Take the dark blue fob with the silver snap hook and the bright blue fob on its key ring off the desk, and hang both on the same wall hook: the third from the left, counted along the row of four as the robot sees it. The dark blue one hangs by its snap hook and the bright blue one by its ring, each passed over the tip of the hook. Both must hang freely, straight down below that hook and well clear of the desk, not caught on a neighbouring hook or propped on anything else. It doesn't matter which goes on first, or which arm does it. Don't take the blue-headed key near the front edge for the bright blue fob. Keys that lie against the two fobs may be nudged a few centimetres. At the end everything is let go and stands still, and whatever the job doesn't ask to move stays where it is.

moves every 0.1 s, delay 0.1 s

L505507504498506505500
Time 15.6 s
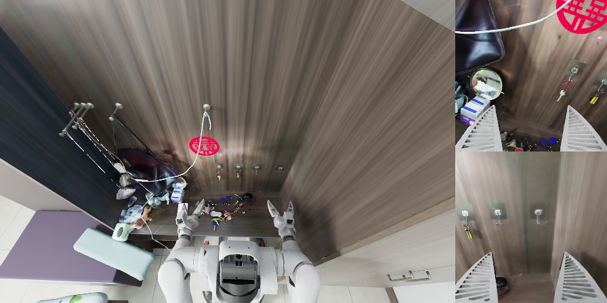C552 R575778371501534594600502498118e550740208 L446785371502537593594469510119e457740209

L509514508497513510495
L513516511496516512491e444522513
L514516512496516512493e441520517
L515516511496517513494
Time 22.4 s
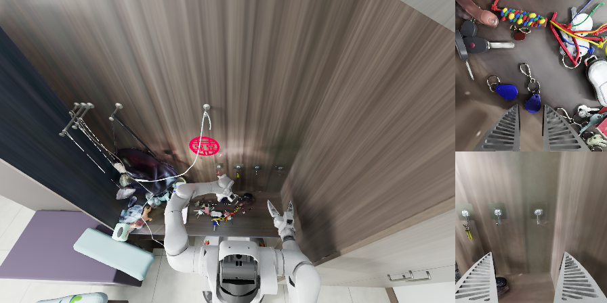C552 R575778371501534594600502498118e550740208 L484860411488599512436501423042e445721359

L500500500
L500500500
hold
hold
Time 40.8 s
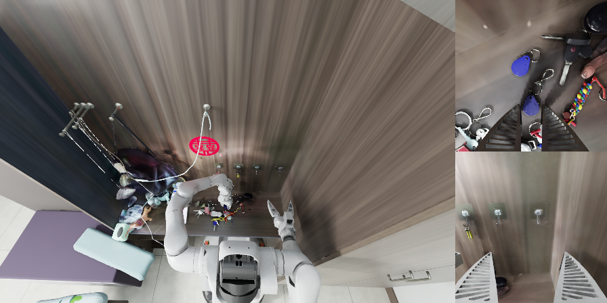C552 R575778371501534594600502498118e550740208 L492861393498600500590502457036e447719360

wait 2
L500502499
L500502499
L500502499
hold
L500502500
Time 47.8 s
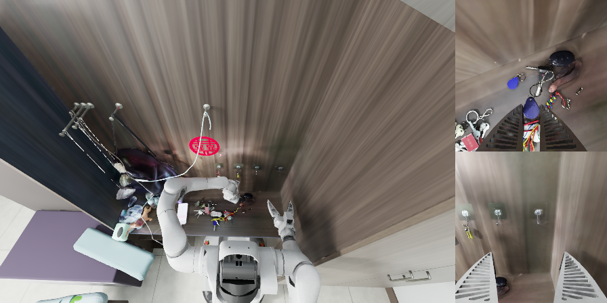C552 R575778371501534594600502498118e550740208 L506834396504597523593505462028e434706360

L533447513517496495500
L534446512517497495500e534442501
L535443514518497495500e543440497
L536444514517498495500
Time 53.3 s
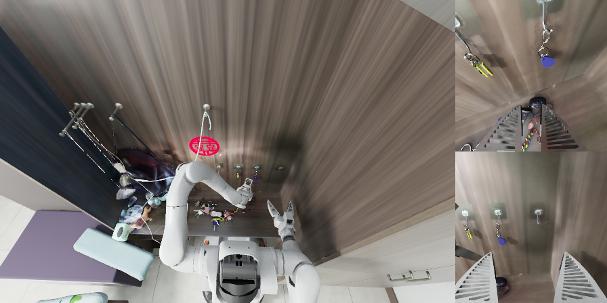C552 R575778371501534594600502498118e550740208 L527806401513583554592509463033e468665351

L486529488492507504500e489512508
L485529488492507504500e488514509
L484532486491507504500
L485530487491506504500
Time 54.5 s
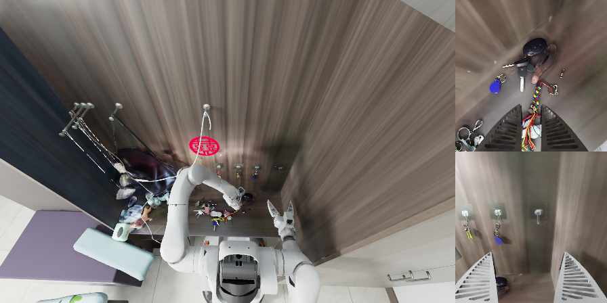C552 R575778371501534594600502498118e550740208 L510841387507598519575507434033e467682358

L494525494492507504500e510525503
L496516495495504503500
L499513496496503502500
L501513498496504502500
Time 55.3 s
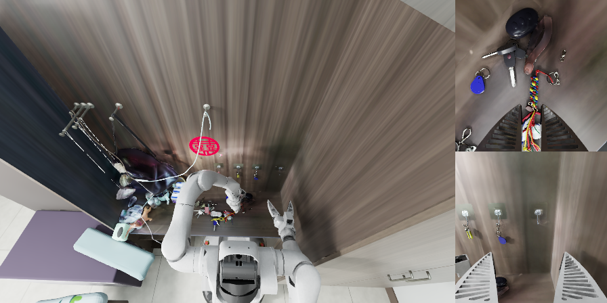C552 R575778371501534594600502498118e550740208 L508854385502600505566503425033e475695358

L499506499498502502500
L500506499498502501500e502511500
L499506499498502501500e500512501
L500505498
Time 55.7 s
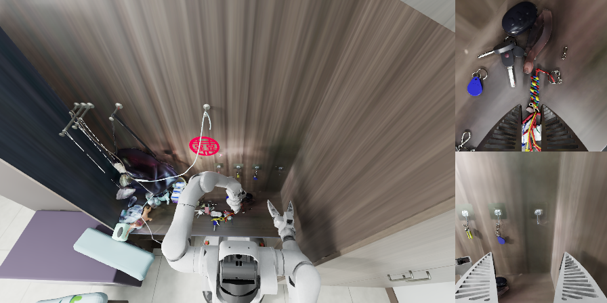C552 R575778371501534594600502498118e550740208 L507856385500600503564502423033e477698357

L500502498
hold
hold
hold
L502502499499505500511
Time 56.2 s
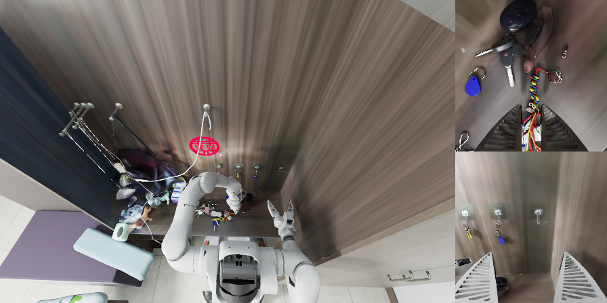C552 R575778371501534594600502498118e550740208 L507857385500600502563502423033e477700357

L502504498498510500511
L501504498498508500507
L500505499499503501500
L499506500
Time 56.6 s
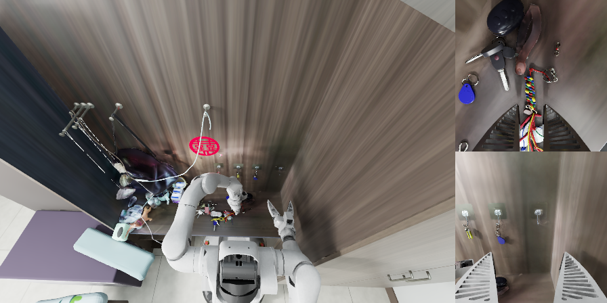C552 R575778371501534594600502498118e550740208 L508859385500600500556500417042e478701357

L498505500e493507503
L498504500e491506503
L496505500
L497504500
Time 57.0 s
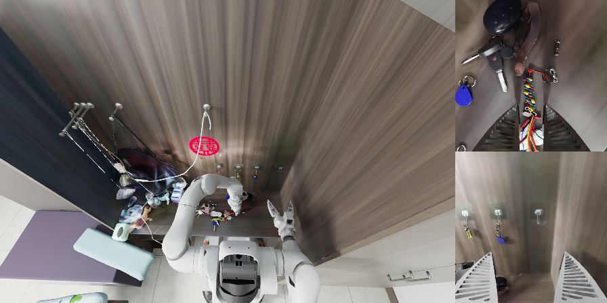C552 R575778371501534594600502498118e550740208 L508860384500600500555500417042e478703357

L499502502
L499501503
L499501502
L499502501
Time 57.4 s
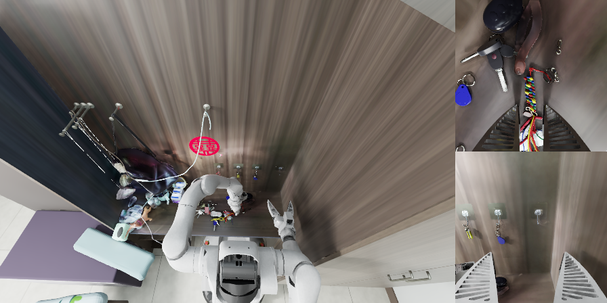C552 R575778371501534594600502498118e550740208 L508861384499600500556500417042e477704357

L499502501
Le494503502
L499501501e494503502
L497502500
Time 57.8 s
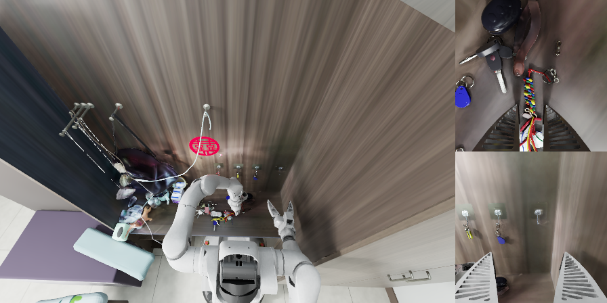C552 R575778371501534594600502498118e550740208 L508861384500600500555500417042e477705357

L498502501
L500500500
hold
L500499500
hold
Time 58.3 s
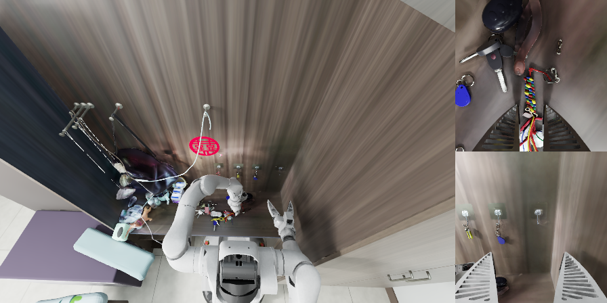C552 R575778371501534594600502498118e550740208 L508861384499600500556500417042e476705357

hold
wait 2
L499499500
L497499500
L498499500500500500496
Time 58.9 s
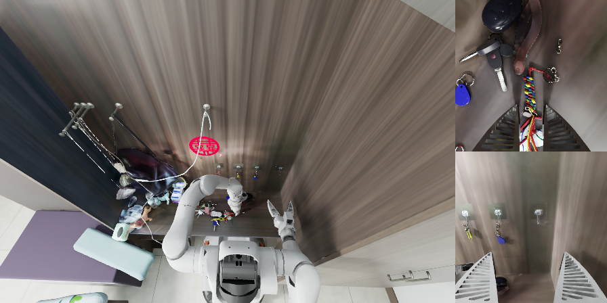C552 R575778371501534594600502498118e550740208 L508861384499600500556500417042e476705358

L499499502
L500499502
L500499502
L500499502
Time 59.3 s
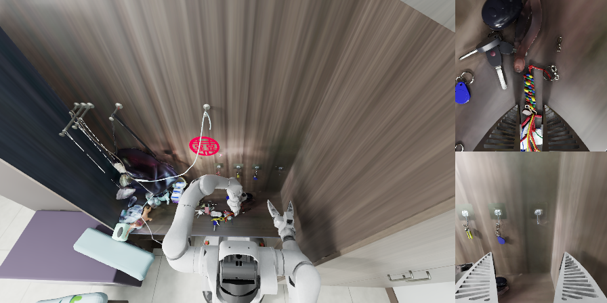C552 R575778371501534594600502498118e550740208 L507861384499600500556500417039e476705358

L500499503
L501500502
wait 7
L501500501
L502501503
L501501501499500500494
L500501497499500500494
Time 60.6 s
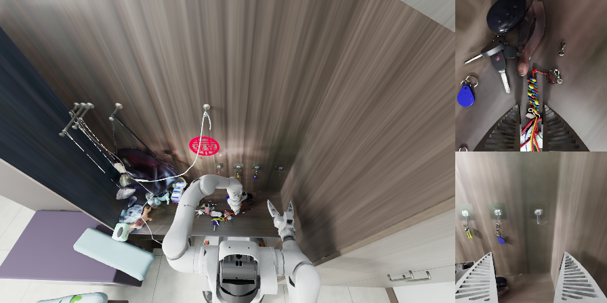C552 R575778371501534594600502498118e550740208 L508861386499600501556501417037e476705358

L499501497499500500491
L499501497499500500495
L499501498
L499501497
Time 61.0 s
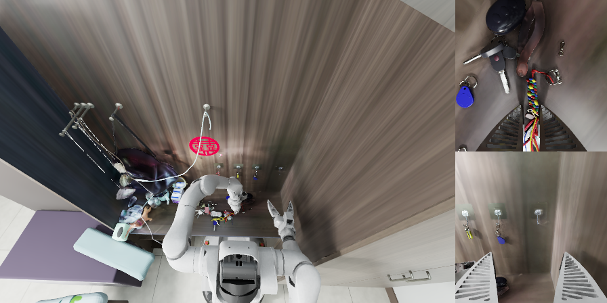C552 R575778371501534594600502498118e550740208 L508861386500600500556500417027e476706357

L498500498
L499500498
L499500498500500500495
L499500499500500500495
hold
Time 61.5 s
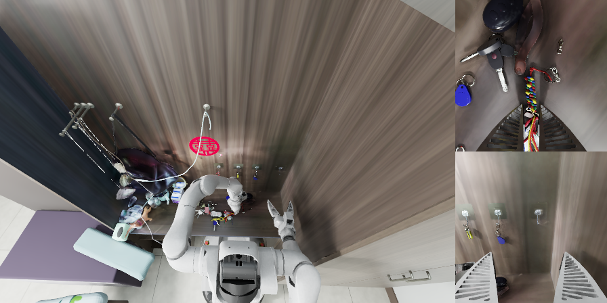C552 R575778371501534594600502498118e550740208 L508861385499600499556500417025e476706357

L501500502
L501500502
hold
hold
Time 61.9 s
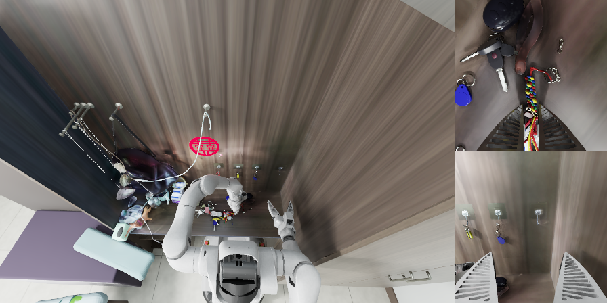C552 R575778371501534594600502498118e550740208 L508861385499600499556500417024e476706357

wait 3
L502497502
L503495503
L503492504
L503490503
L504492505499507500500
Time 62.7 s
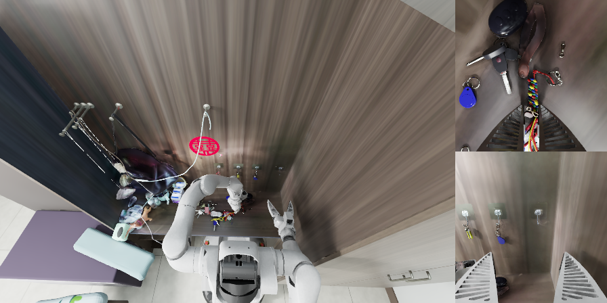C552 R575778371501534594600502498118e550740208 L508860387499600500556501417024e477705357

L505495507500513500500
L503498509500516500500e504501498
L503499508500515500500e502503499
L501501503499512500500
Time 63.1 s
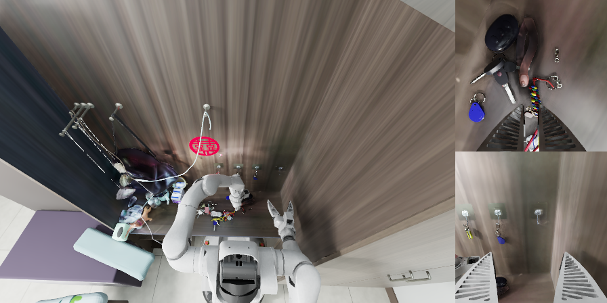C552 R575778371501534594600502498118e550740208 L511858391500600501540501409024e479704356

L500501499499507500500
L502501502500507500500
L502500504500509500500
L503500505500510500500
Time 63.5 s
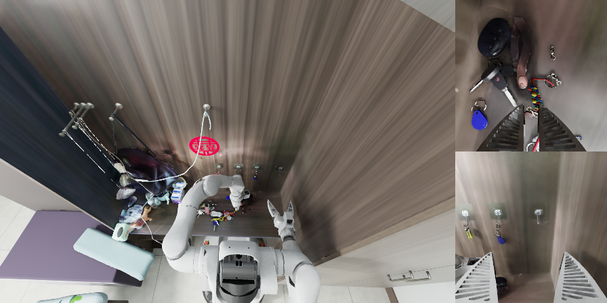C552 R575778371501534594600502498118e550740208 L511858392500600500529500404024e480705356

L503499506500510500500e498502501
L503499504500507500500e495502502
L498502497
L496502497
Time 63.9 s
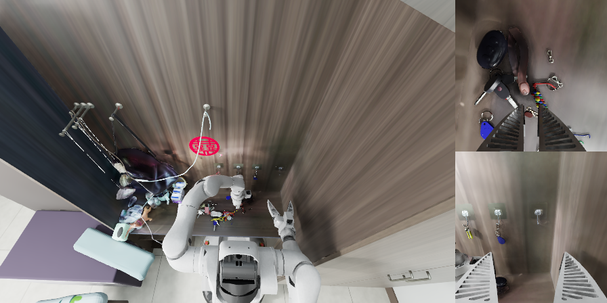C552 R575778371501534594600502498118e550740208 L512858395500600501518501402024e480706356

L498500498
L498500498
L498500498
L499500498
hold
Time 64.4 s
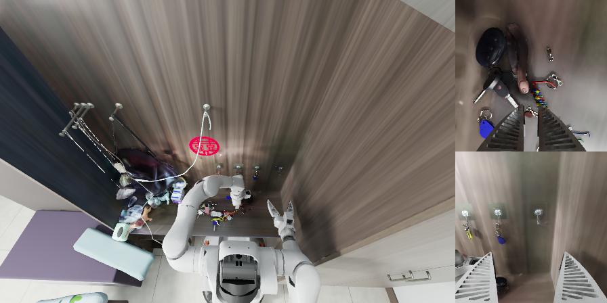C552 R575778371501534594600502498118e550740208 L512858395500600501518501402024e480706356

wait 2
L500501499500500500506
L500502499500500500506
L500502500500500500506
hold
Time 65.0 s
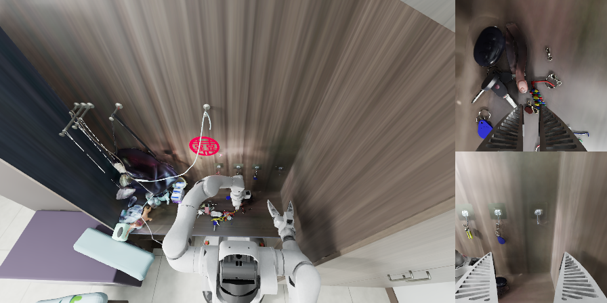C552 R575778371501534594600502498118e550740208 L512858394500600500518500402028e480706356

hold
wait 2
L494493505501498498500
L487487509502496496500
L482488522503492494508
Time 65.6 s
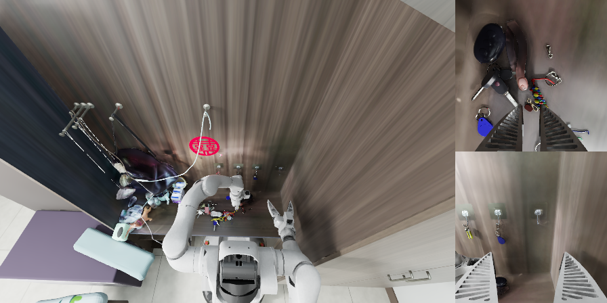C552 R575778371501534594600502498118e550740208 L510858394501600501519501402030e477705357

L481492530504490492508
L486496524503492494505e470499507
L487497520503493495505e473501505
L486500518502493495505
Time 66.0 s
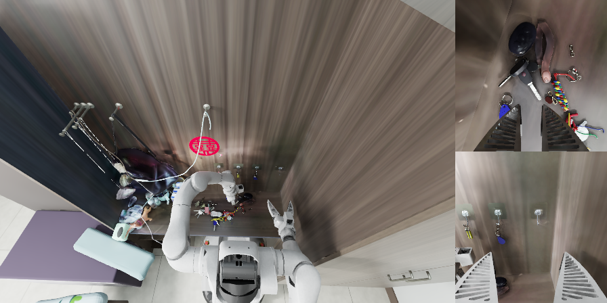C552 R575778371501534594600502498118e550740208 L504855403509599505530502405037e466702361

L486501518502494495500
L491501516502496496500
L494501510501497498500
L495502507501498498500
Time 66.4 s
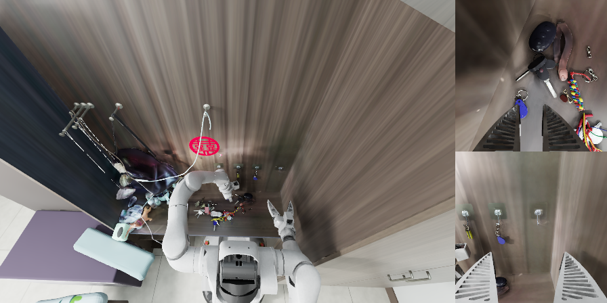C552 R575778371501534594600502498118e550740208 L499855409514599508537503407040e459703362

L496504507
L496505506501498498500
L497504505
L497503505
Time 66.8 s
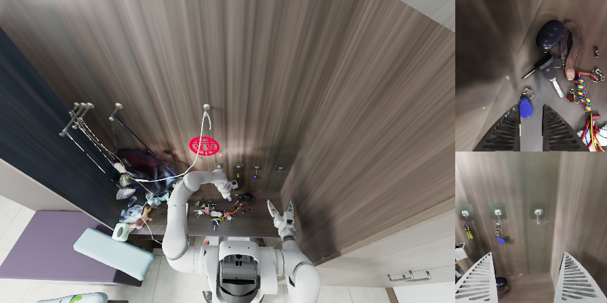C552 R575778371501534594600502498118e550740208 L498856411515598509539503408040e458704362

L498503506500499499500
L497504505500499499500
L498503504
L500502502
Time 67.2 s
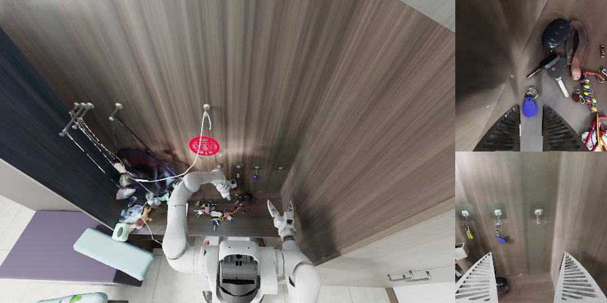C552 R575778371501534594600502498118e550740208 L496858413516598509540502408040e457706362

L500500502
hold
hold
hold
L501502502501499499500
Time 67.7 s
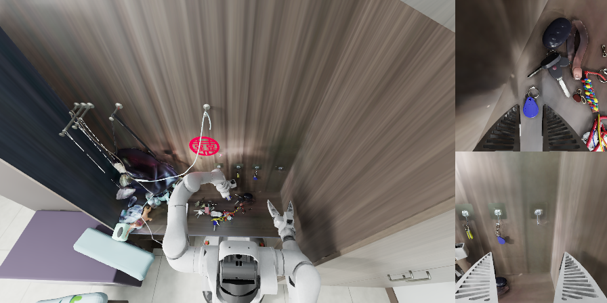C552 R575778371501534594600502498118e550740208 L496858413516598510540502408040e457706362

L501505502
L501506501
L501505501
L502504500
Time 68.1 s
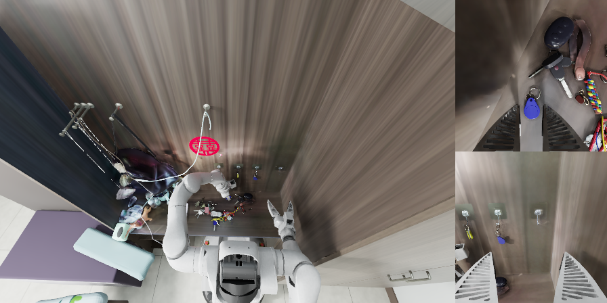C552 R575778371501534594600502498118e550740208 L496859414517598510541503409040e457707362

L501504500
L501503500
L501503500
L501503500
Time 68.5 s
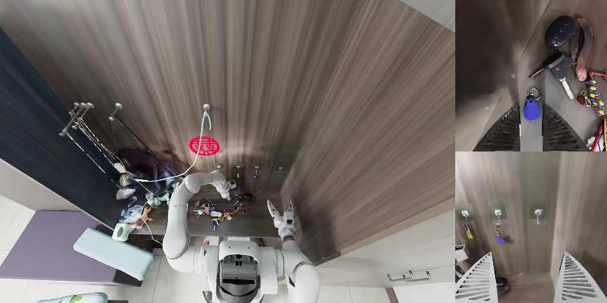C552 R575778371501534594600502498118e550740208 L496861414517598511541503409040e458709361

hold
hold
hold
hold
L500500499501500500472
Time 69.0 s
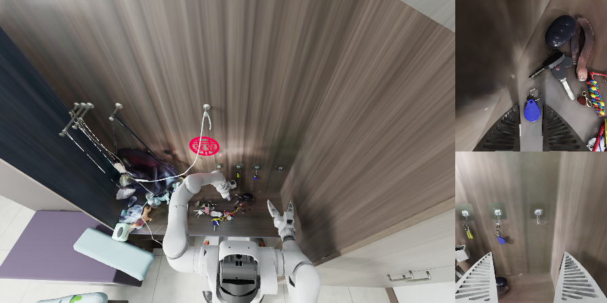C552 R575778371501534594600502498118e550740208 L496861414517598511541503409040e458709361

L500500499501500500472
L498500503501500500484
L497499507502499501486
L498498505501499501486
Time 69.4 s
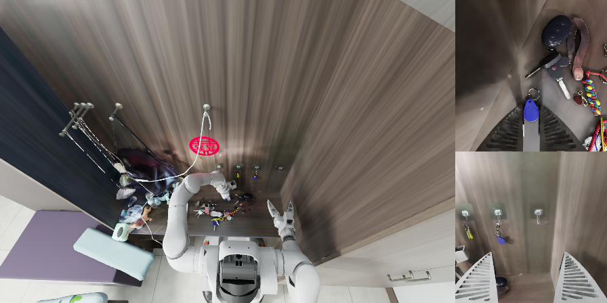C552 R575778371501534594600502498118e550740208 L497861413517598510541502409027e457708361

L500499500500500500486
L500486498
L500473496
L499478500
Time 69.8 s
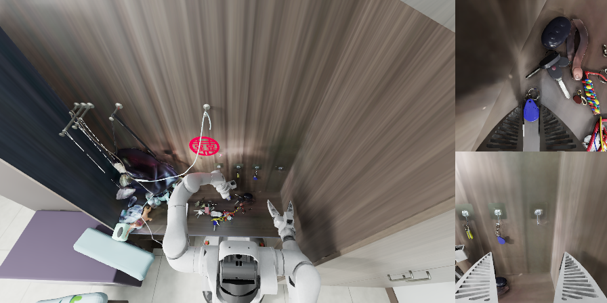C552 R575778371501534594600502498118e550740208 L497858413517598510540503408027e456707362

L499490502
L499498501
hold
hold
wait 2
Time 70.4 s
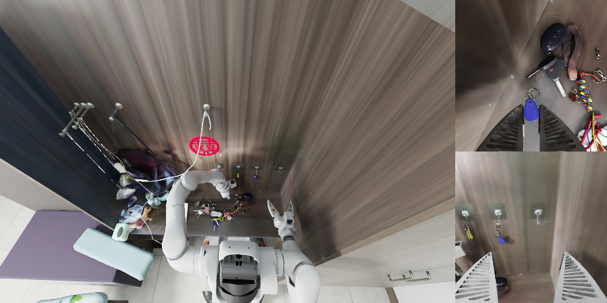C552 R575778371501534594600502498118e550740208 L497855413517598511540503409027e454702362

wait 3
L506485498503497499506
L513471496506495497500
L521458493509494495500
L526453492512492495500
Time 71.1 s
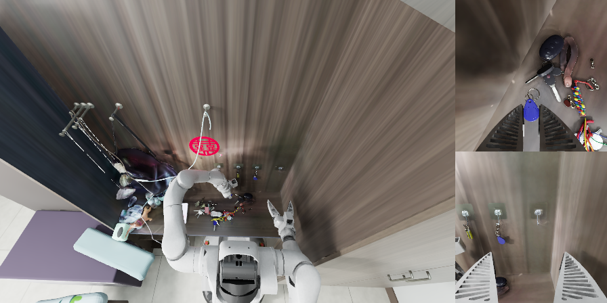C552 R575778371501534594600502498118e550740208 L500847411519597517545507411027e449697362

L530450491513491494500
L530450490513491493500e467489493
L530450492512491493500e472495493
L527454490511491494500
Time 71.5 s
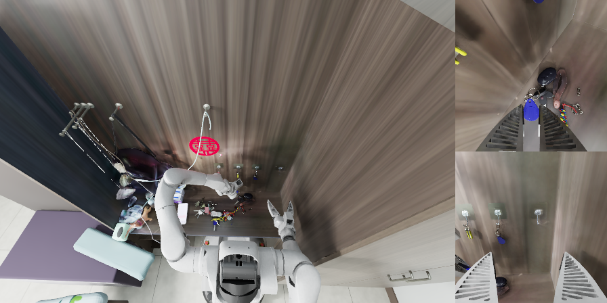C552 R575778371501534594600502498118e550740208 L512827409523590538557519420027e438688360

L528454492511491494500
L531451496512491493500
L531450502512492493500
L531451504512492494500
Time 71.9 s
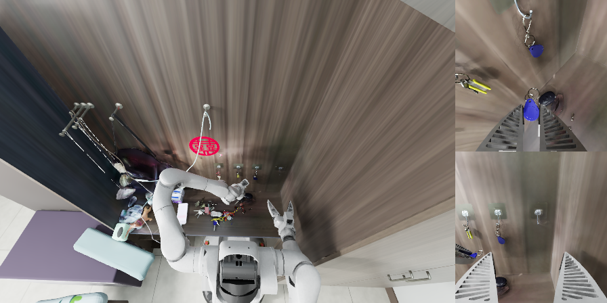C552 R575778371501534594600502498118e550740208 L522807407524580555569526432027e436685359

L529455508511492494500
L528458510510493494500
L525457515511494495500e561444484
L524459516511495496500e554455481
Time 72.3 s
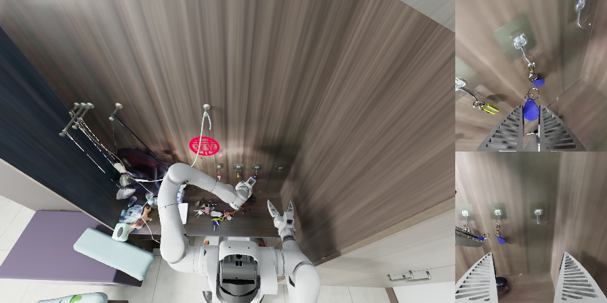C552 R575778371501534594600502498118e550740208 L531792410522570568578529445027e449675357

L520469511508498497500
L515478509505498498500
L506490506502498499500e515490493
L505494503e509494495
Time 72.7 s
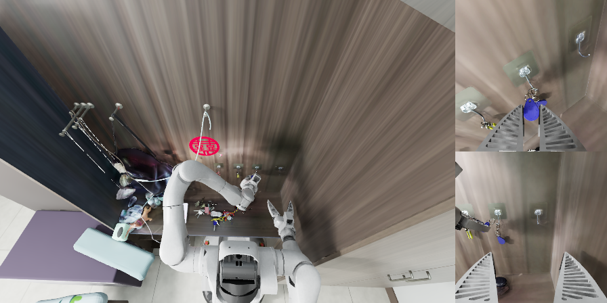C552 R575778371501534594600502498118e550740208 L537782413521564574582531451027e462664352

L502499502
hold
hold
hold
hold
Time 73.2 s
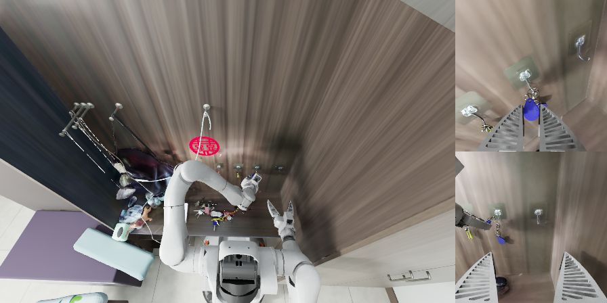C552 R575778371501534594600502498118e550740208 L538781413521563575582531451027e464663351

hold
hold
L502505503
L504510505
L504512506e518501496
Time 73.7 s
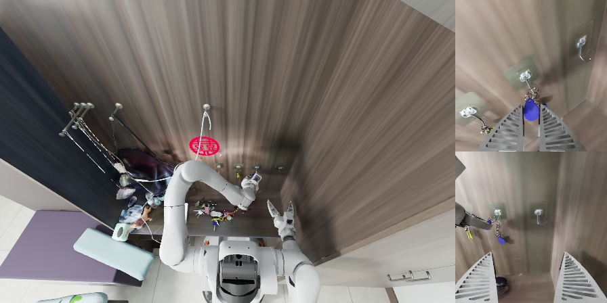C552 R575778371501534594600502498118e550740208 L538782415521563575582531452027e465663351

L503511506e520497493
L503505507
L502504506
L500504504e515495492
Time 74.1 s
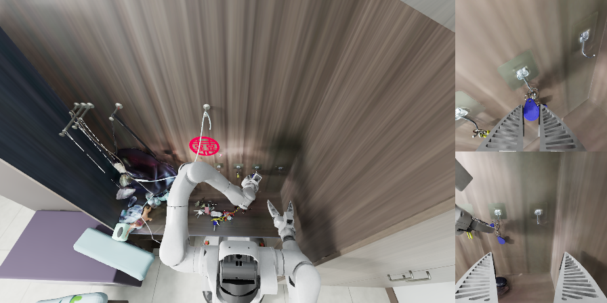C552 R575778371501534594600502498118e550740208 L539786417521563575582531452027e471663350

L501505502e519494490
L503501503
L502502503
L500505501e513499494
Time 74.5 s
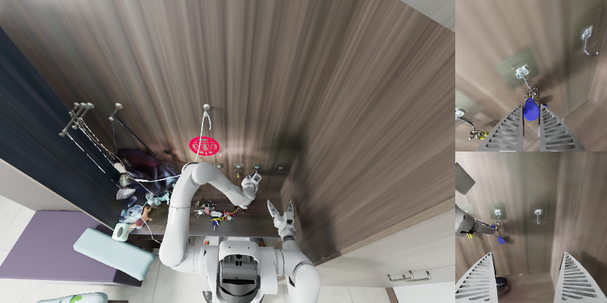C552 R575778371501534594600502498118e550740208 L539788418521563575582531452027e475663348

L501507499e515499493
L503503499
L501502499
hold
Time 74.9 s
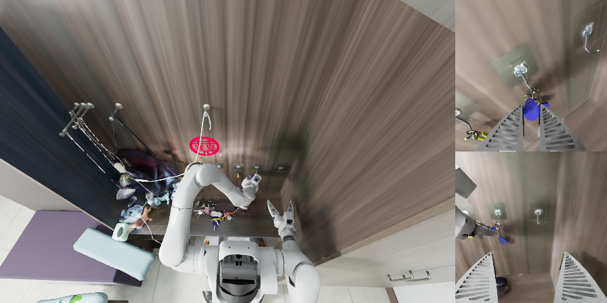C552 R575778371501534594600502498118e550740208 L540790418521563575582531452027e479663346

hold
hold
L500501498
L499501496
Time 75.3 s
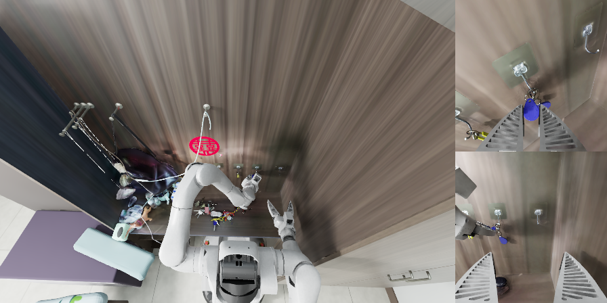C552 R575778371501534594600502498118e550740208 L539790418521563575582531452027e479663346

L499501497500500500519
L499501498500500500519e507498495
L499501499500500500513e509497494
L502499500
